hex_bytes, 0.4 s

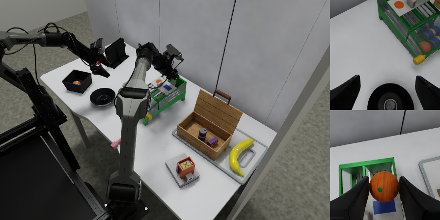R 43 647 842, 52 75 42, 57 6 -82, 41. L -269 645 874, 63 77 9, 14 -1 -99, 79. Camera 836, 0 73 69, 100 0 0

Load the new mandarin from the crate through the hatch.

81768987A8488B675BA29800800800800800800331
